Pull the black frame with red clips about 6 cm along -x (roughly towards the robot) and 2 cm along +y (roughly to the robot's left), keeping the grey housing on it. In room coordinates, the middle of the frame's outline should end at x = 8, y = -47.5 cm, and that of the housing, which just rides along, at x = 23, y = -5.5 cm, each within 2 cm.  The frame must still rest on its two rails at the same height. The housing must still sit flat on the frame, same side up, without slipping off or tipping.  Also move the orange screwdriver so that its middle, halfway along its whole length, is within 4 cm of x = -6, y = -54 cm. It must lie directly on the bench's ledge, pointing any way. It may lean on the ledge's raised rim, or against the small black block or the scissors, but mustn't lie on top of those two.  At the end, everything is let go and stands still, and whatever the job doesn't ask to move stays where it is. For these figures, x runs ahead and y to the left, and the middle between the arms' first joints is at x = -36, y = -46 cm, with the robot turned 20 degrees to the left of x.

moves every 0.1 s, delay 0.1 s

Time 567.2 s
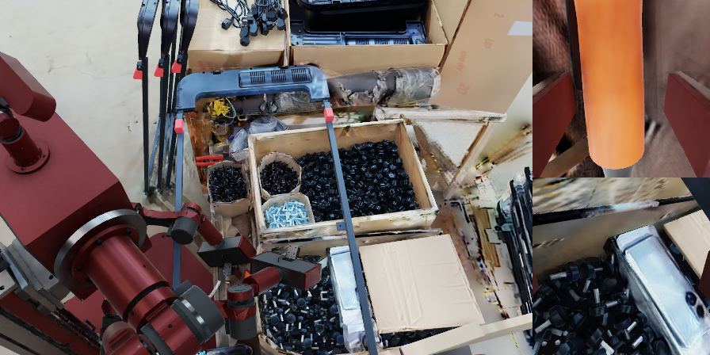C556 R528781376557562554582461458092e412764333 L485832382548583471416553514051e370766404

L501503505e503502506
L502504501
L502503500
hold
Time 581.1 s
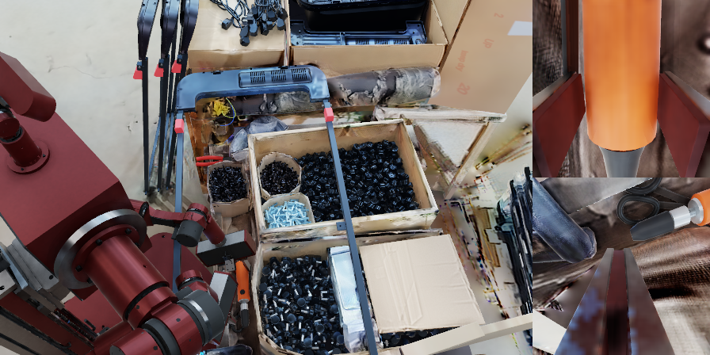C556 R476805341524597497527496596000e399762299 L481833387535592481406533491040e376764405

L500500500501499500521
L501500500502499499521
L502500498504500498515e497502501
L505497499506499496500
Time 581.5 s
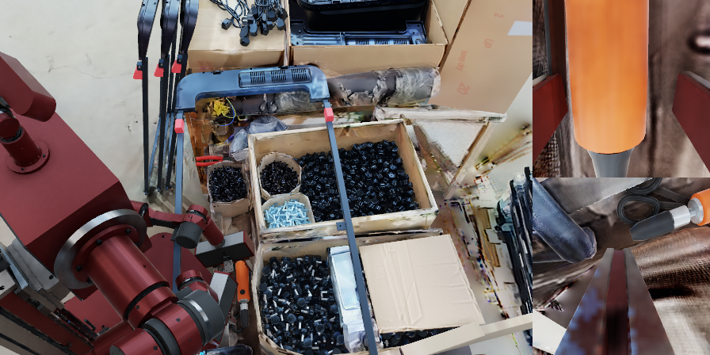C556 R476805341524597497527496596000e399762299 L480834387534593483406533491061e375765405

L504497499504499497500
L502499499
hold
hold
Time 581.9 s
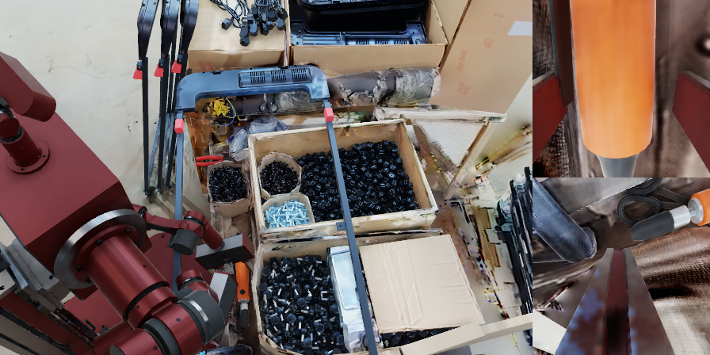C556 R476805341524597497527496596000e399762299 L481834387537592487407536492061e374765405

hold
hold
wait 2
L500500497500500500494
L501500494499501500494
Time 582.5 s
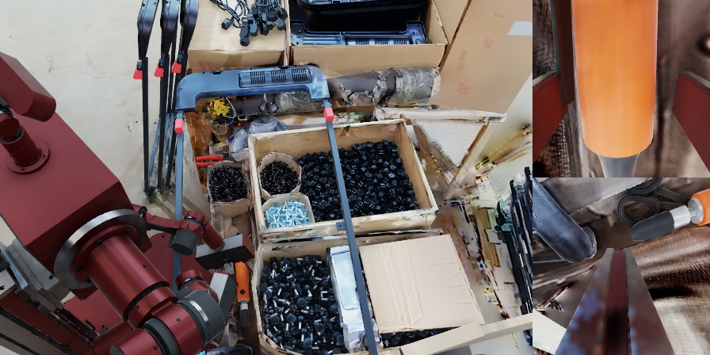C556 R476805341524597497527496596000e399762299 L481834387537592488407536491058e375765405

L501500491
L501500490498500501500
Re500500499 L501500494e503499502
L501500495
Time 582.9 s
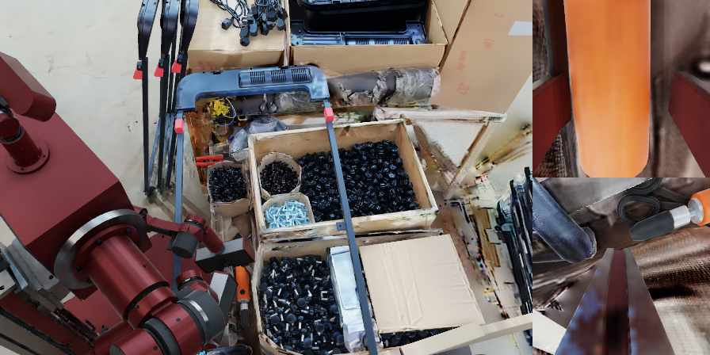C556 R476805341524597497527496596000e399762299 L481835383536592486407535492057e375764405

L501500494499501500500
L501501495499501500494
L501502498500500500494
hold
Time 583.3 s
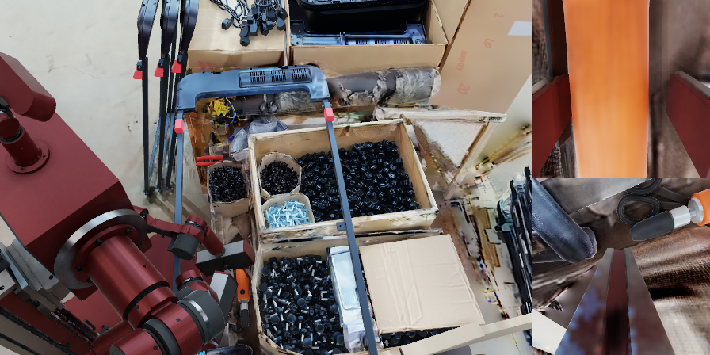C556 R476805341524597497527496596000e399762299 L481835381535592484407535492053e376764405

hold
L500500500500500500460
L500500500500500500460
L500501500500500500460
